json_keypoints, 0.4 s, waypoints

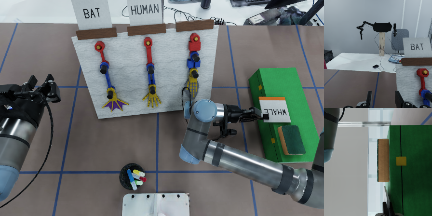R 407 -443 114, -10 -99 0, 0 0 -100, 5. L 462 326 331, 92 10 -37, 11 -99 0, 44. Camera 199 -14 797, 34 -2 -94, -1 -100 2
{"right": {"points": [419.6, -323.2, 113.9, 407.2, -442.6, 126.6, 407.2, -442.6, 101.9]}, "left": {"points": [351.0, 313.9, 375.4, 465.5, 294.6, 331.3, 458.4, 357.9, 331.3]}}

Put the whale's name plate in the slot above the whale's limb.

{"right": {"points": [395.3, -317.3, 185.5, 427.0, -433.1, 194.4, 427.6, -432.7, 174.1]}, "left": {"points": [351.2, 314.6, 376.8, 465.5, 294.8, 332.4, 458.6, 358.3, 332.3]}}
